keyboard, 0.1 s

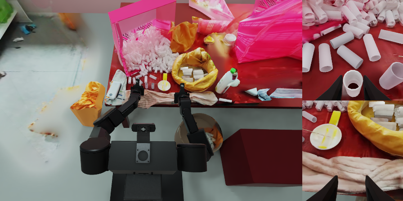R 205 1072 642, -5 65 76, 100 0 6, 38. L -88 1163 773, 12 46 88, 99 1 -14, 28. Camera 1198, 0 88 48, 100 0 0

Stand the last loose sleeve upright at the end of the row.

L> z7
